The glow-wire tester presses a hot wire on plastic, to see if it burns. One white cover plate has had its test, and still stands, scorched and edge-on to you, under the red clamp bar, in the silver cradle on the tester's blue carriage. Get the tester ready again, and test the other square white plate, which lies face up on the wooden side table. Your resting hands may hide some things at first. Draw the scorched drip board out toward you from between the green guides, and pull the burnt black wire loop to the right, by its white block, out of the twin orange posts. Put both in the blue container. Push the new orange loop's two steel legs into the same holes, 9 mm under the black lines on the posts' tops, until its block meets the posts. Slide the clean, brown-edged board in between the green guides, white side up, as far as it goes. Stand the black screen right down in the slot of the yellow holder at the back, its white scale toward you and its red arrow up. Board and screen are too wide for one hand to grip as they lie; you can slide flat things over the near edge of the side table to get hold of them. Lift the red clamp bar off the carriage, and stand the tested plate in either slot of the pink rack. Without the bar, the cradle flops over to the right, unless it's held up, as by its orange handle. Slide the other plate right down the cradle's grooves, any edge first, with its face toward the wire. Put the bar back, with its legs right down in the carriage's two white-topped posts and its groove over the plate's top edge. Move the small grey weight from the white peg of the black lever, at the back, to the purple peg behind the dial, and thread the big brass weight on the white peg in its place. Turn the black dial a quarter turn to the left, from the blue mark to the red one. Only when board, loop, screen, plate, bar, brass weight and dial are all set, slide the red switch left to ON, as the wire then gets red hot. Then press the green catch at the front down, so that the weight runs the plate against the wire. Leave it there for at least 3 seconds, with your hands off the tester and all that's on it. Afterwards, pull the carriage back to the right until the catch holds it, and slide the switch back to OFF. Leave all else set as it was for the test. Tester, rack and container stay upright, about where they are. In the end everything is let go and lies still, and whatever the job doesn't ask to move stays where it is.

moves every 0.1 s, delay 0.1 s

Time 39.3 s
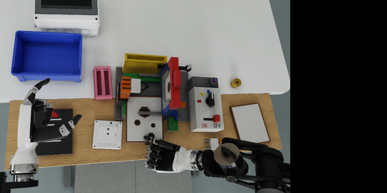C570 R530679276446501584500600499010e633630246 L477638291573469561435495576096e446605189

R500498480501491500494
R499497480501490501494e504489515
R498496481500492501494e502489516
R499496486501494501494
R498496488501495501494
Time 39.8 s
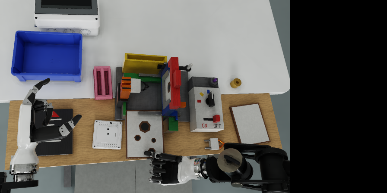C570 R530680264432501573501600499010e636626250 L477638291573469561435495576096e446605189

R498497494
R498496495
R498496493e499496506
R499497492e499495507
R498496495
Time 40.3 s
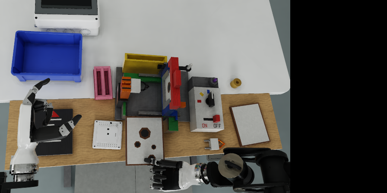C570 R530680260430502571501600499010e636625251 L477638291573469561435495576096e446605189

R498496495
R498497493
R498498495
R498497498e498497506
R498496500e498496506
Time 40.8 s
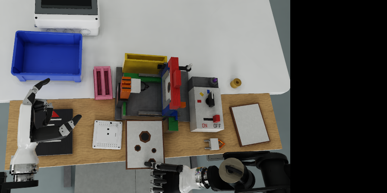C570 R530680257430502571501600499010e636625252 L477638291573469561435495576096e446605189

R498496501
R498496501
R498497501
R498497501
R499498501
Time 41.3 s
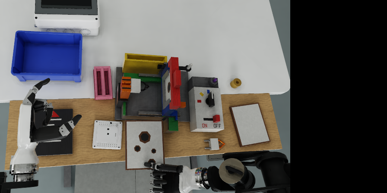C570 R530679257429501571500600499009e636624253 L477638291573469561435495576096e446605189

hold
hold
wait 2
R502510498499500500494
R505519497498501500494
R505516496
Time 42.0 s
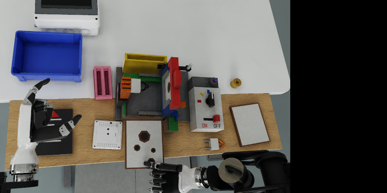C570 R530681257430500571499600499009e636624253 L477638291573469561435495576096e446605189

R503514497
R501514498
R502515497499500499494
R501509497
R501507497
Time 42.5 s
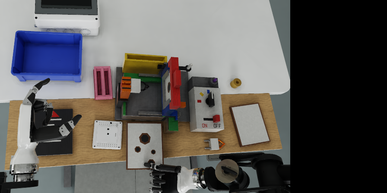C570 R531688257430502572500600498009e634626251 L477638291573469561435495576096e446605189

R500508498
R500509498
R500508498
R501505497
R501506497
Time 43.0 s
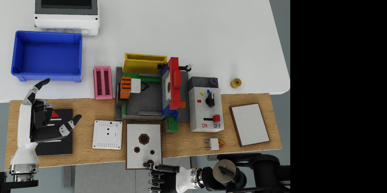C570 R531691257430502572500600498009e633627251 L477638291573469561435495576096e446605189

R501507498
R501506498
R500503498
R500502497
R501501497
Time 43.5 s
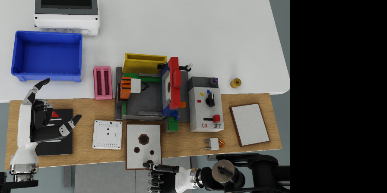C570 R531692257430502572500600498009e633627250 L477638291573469561435495576096e446605189

R501501498
R501501498
R501501499
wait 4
R500500500499500500528
R500500500500500500528
R500500501500501500517
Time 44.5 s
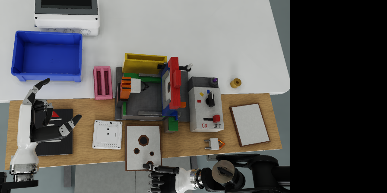C570 R531693256430502571500600497020e633627250 L477638291573469561435495576096e446605189

R500500501500501500505
hold
hold
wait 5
R509500490500500500537 L506512497494499495460
R518500481500499500537 L512524493489499489460
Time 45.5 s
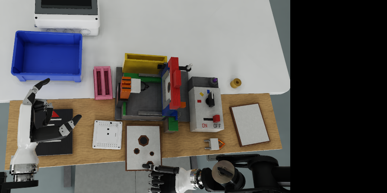C570 R532692256431502572500600497038e633627250 L477639291573470561435497576084e446605189

R517497480501497501518 L516528489487499486465
R510492485502497502505 L516528487487499486480e519511483
R501484488505493505500 L517527484488499486494e522511480
R496478488508490507500 L518528479488497485500
R497485495506493505500 L510517487492498491500
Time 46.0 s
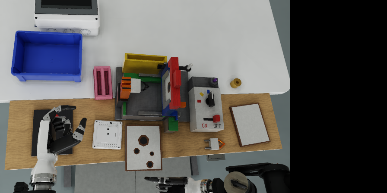C570 R536687248425494566494600502063e639625248 L485653285564468569437528572035e452609183

R498485495506493504500 L510516486493499492500
R497480494510490505500 L513519480491498489500
R497484496508492505500 L510517483492498491500e514502486
R499488498509493504500e503496503 L510515482493498491500e515501485
R499486498512492504500e504495504 L514519476491497488500
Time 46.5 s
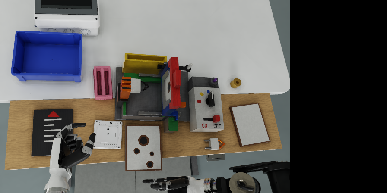C570 R534678245418478553484598515063e640622252 L491661277557468575441548565035e457610178

R499488500509494503500 L511517479492498490500
R501492502510494501500 L511514479492497491500
R502493503514493501500 L514516475490497489500
R501495503511495501500 L512513480492498491500
R502497504511496500500 L511513480492497491500e513497488
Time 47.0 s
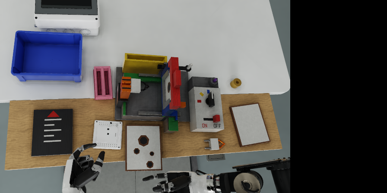C570 R533673246414465538477592532063e641620254 L497669266548470582449567554035e462609173

R504498505515496499500 L516516476490497489500e515497487
R504499505512497499500 L513513480492497491500
R506502505512498498500 L513513481491497491500
R508504507516498496500 L517516478489497489500
R506503505511498497500 L514512483492498492500
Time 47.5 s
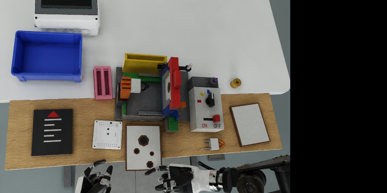C570 R535672248412459526476584549063e641618256 L503675257540475588458581542035e467607169

R509504504512499496500 L514513486491497492500
R514507505516500493500e508498496 L520517482488497489500
R510505503510500495500 L514511487492498493500
R513505502509500495500 L514511492492498493500
R519507503514500491500 L520516491489496489500
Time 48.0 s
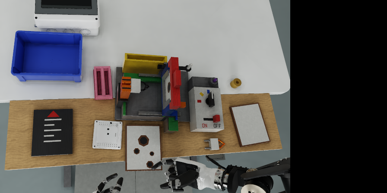C570 R540674250409462515482571568063e644616256 L512683248533486593472593524035e471608167

R525509501515501488500 L526518494488495486500
R525507500515501488500 L527517499488495486500
R528507500514501487500 L530514507490495486500
R528506501512499489500 L532512512491494485500
R518503500508500492500 L520506510495497491500e502513513
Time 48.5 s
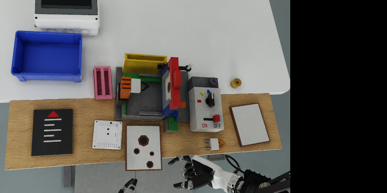C570 R552678252403478508495552585063e649614252 L525692247523500597495600502035e477613168

R520504502508502489500e534520413 L507501505e492507510
R531507503510504484500e529516410 L497501502
R543510506512504479500e521505425
R548511509513504477500e516497443
R545509511512503478500e511493462
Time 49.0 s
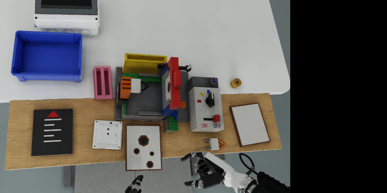C570 R563678254400497504503535594063e659618229 L528693248521501598500600499035e476616172

R536506510510501482500 Le492502505
R531504513510499484500 Le491502506
R531504516510499484500 L497500502
R529504518509499485500e502498480
R524504516507499487500e485509436
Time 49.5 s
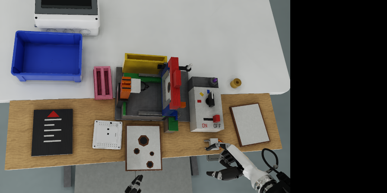C570 R580680262404528506510512599063e661615218 L528693249521501598500600499035e475616173

R521506509504501489500
R520507504502503491500
R514505505502502493500 Le493502506
R510503505502501495500 Le492502506
R508503504501500496500 L499500501
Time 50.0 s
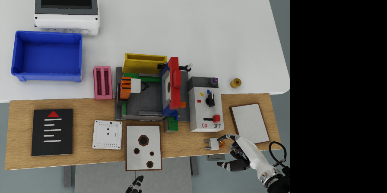C570 R589682268410543509510501599063e654619197 L528693248521501598500600499035e474616174

R507502504501500496500
R505501504501500497500e489504487
R504502503501500498500
R505502502501501498500
R505501503501500497500e489503489
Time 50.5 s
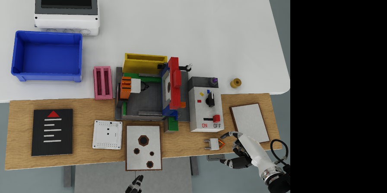C570 R592682270413548509510498600063e650621193 L528693248521501598500600499035e473617174

R505501503e485504486 Le494502505
R502501501 Le494502505
L498500502
hold
hold
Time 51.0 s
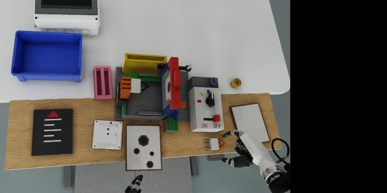C570 R594682271414550510510497599063e647621190 L528693249521501598500600499035e471617176

hold
L501500507
L501500513501499500500
L502499512
L502500509
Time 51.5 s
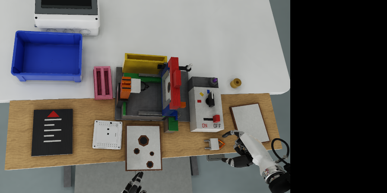C570 R594682271414550510510497599063e647621190 L529693251521500598500600500035e472618177

L502501508
L502500508
L501500506e496503507
L501500505e495503508
L500500506
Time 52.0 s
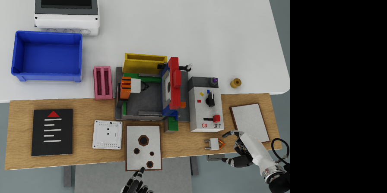C570 R594682271414550510510497599063e647621190 L529693254520500598500600500035e472620179

L501500506
L501500506
L501500505
L501500503
hold
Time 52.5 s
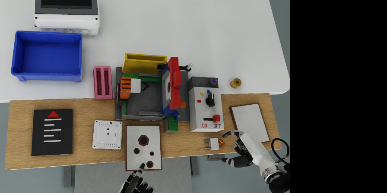C570 R594682271414550510510497599063e647621190 L530693257521500598500600500035e471621181

hold
hold
L500500500500500500466
L500500500500500500466
L500500500500500500494
L500500500500500500494
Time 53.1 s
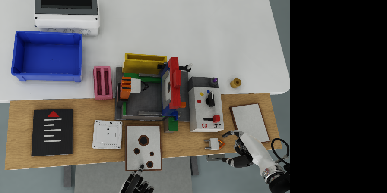C570 R594682271414550510510497599063e647621190 L530693257521500598500600500009e471620181

L500500500500500500494
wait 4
L497490498
L494481495
L490476491
L486475489
L486481492500505502494
L487488495501509505494
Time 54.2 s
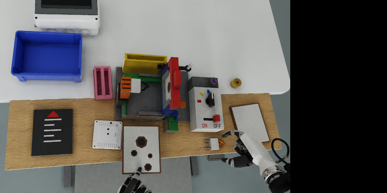C570 R594682271414550510510497599063e647621190 L526683254522500598500600500009e465615178

L487494500503514508494
L488497503504517508494
L488498504504518509494
L488498504504518509494
L486497505504518509494
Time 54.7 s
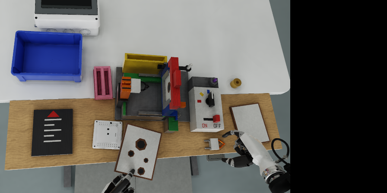C570 R594682271414550510510497599063e647621190 L521681254544501590489599505009e454610183

L486497506504518510494
L486496506504518510494
L486496507504517509494
L486495507504517509494
L487495507503518509494
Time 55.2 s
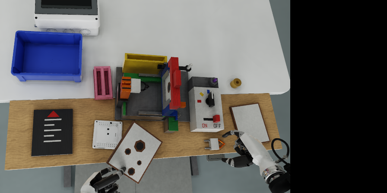C570 R594682271414550510510497599063e647621190 L514680256571506570475595517009e442604195

L487494508503518509494
L487493510504518509494
L487492509503518509494
L487492509503518509494
L488492509503518508494
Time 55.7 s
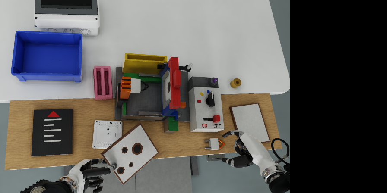C570 R594682271414550510510497599063e647621190 L508678258588517544468590529009e436597206

L488492509503518508494
L487492509503518509494
L487491509503518509494
L488491510504518508494
L488491510504518508494e497483523
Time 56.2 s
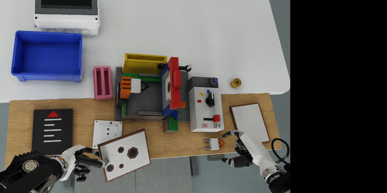C570 R594682271414550510510497599063e647621190 L503674261595529515468584543009e433590216

L488491510504517509494e497482524
L487487517506517509494
L489488514505518508494
L489490512505518508494
L489490513505517508494e501485518
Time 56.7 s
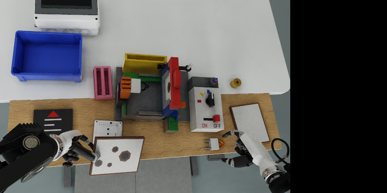C570 R594682271414550510510497599063e647621190 L498670264590541489471578556009e432584224

L489489512505517508494e502483519
L489485521508517508494
L489488518507517508494
L495493509504510504494
L500497504502503501494e501494505
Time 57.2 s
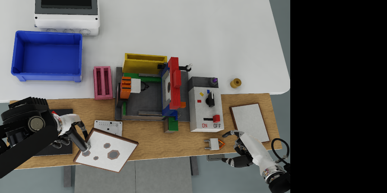C570 R594682271414550510510497599063e647621190 L492665270576556466481568571009e433579231

Le501495504
L500497504
hold
hold
hold
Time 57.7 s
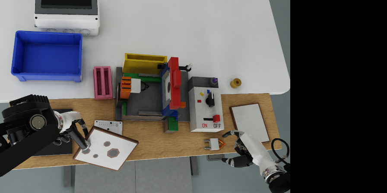C570 R594682271414550510510497599063e647621190 L492665271575557466482567572009e433577233

hold
L496496504502507503494
L492492510505515506494
L490489516507517507494
L491488517507517507494e504486512
L491488518507517506494e504485512
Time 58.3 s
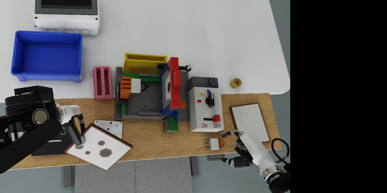C570 R594682271414550510510497599063e647621190 L489663273564563457490563577009e434576234

L491484525509517506494
L489486521508517506494
L490487518508517505494
L489487519508517505494
L488487519507517505494
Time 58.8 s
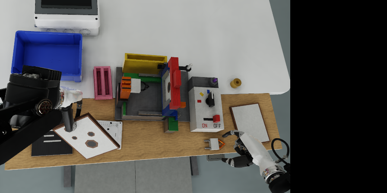C570 R594682271414550510510497599063e647621190 L484657281541575448510553584009e435571238

L489487519507517505494
L489487518507517505494
L489488518506517505494
L488488517506517505494
L489489517505517504494e503489504
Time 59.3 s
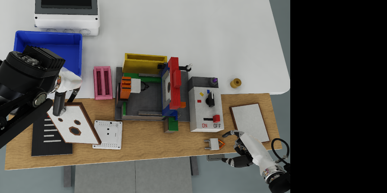C570 R594682271414550510510497599063e647621190 L477651290514584448536545582009e435567239

L489490517505517504494e503488505
L490488522506518505494
L490491519505518505494
L491493519505518505494
L491494519505518505494
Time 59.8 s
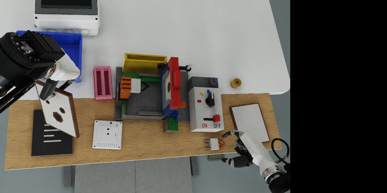C570 R594682271414550510510497599064e647621190 L471647298490588454558543570009e437563241

L492494520504518505494
L492495521504518505494
L493496522505518505494
L492498522505518506494
L493499523505518506494
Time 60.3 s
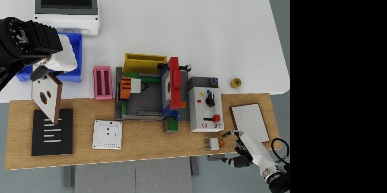C570 R594682271414550510510497599064e647621190 L466645307468589468574545551009e439562245

L493499525505518506494e511492515
L493500526505518506494e513491516
L496494531507518505494
L495498529506518505494
L493502527506518506494
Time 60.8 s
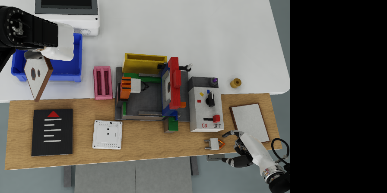C570 R594682271414550510510497599064e647621190 L462645320452587490582549529009e444560251

L493503524505516506494e514497515
L494504519504513505494e514495514
L499496522505511503494
L500498513503506502494
L497501508502505503494
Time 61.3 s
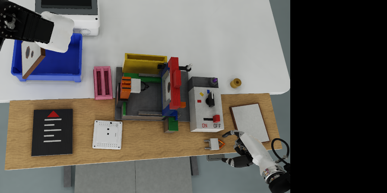C570 R594682271414550510510497599064e647621190 L458646330445583509583554513009e449560257

L496502507502506503494e510495508
L497499510502506502494
L500497511502505501494
L498500507502504502494
L498502505501504502494e509495507
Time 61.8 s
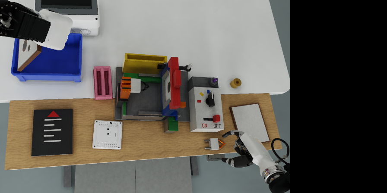C570 R594682271414550510510497599064e647621190 L456647334443581516582556508009e452559260

L498500505501504502494e511494508
L502496510503504501494
L502498507502503500494
L500500502
Le505497503
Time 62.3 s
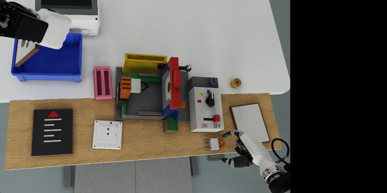C570 R594682271414550510510497599064e647621190 L455648336443579521582557505009e455558262

Le505496503
L504497503
L502498502
hold
hold
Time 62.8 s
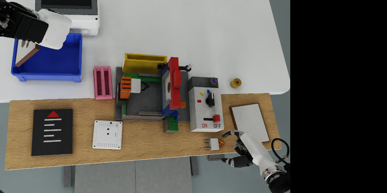C570 R594682271414550510510497599064e647621190 L455648336443579521582558504009e456558263

hold
hold
hold
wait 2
L501508500499499501495
L502517500
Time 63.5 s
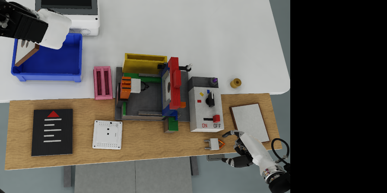C570 R594682271414550510510497599064e647621190 L455648336443579521581558504009e457558263

L502523498
L500524497499499501495e512511510
L499523497e514510510
L505517501
L503515500
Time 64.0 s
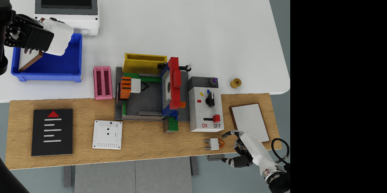C570 R594682271414550510510497599064e647621190 L456658336441579520581559506009e461563267

L500513498
L500511498
L500509499e508505505
L501508499e509504505
L504504501
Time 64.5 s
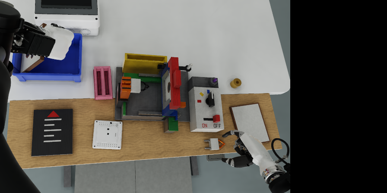C570 R594682271414550510510497599064e647621190 L455663336441579519581559505009e463567268

L501504500
L499506499
L500507498
L500505498
L500503499
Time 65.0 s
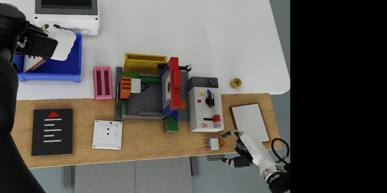C570 R594682271414550510510497599064e647621190 L456665336441579520581559505009e464568269

Le504501502
hold
hold
hold
L498500499
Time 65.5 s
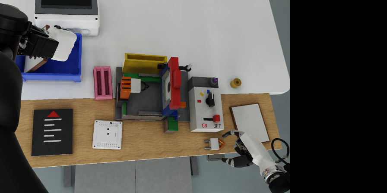C570 R594682271414550510510497599064e647621190 L456665336442579519581559505009e465568269

hold
hold
hold
hold
hold
L500500500500500500536
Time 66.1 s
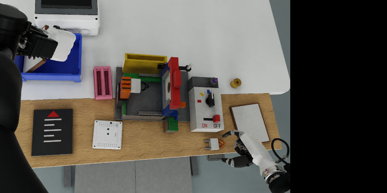C570 R594682271414550510510497599064e647621190 L456665336441579519581559505009e465568269

L500500500500500500536
L500500500500500500521
L500500500500500500505
hold
hold
